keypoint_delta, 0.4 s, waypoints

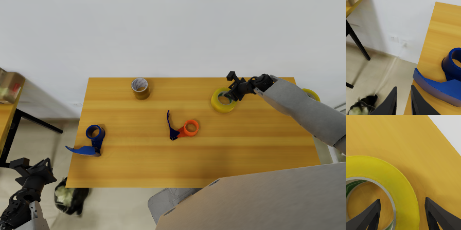R 296 806 461, -45 84 31, 58 1 82, 54. L -503 691 81, -25 56 79, 95 0 31, 17. Base. Head -29 68. Camera 852, 0 93 37, 100 0 0

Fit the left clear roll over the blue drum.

R501501500529498544467498456 L501499501502501500493500497 B500500500
